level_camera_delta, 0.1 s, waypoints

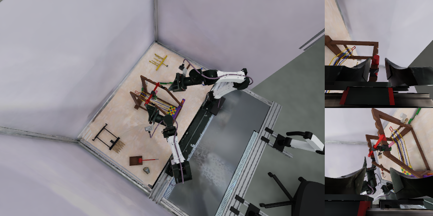R 71 951 411, -90 43 5, 42 87 26, 78. L -98 990 293, -91 2 42, -2 -100 -1, 46. Camera 1298, 1 96 28, 100 -1 0

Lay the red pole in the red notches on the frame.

R524471507507483504501 L514506472488503502501
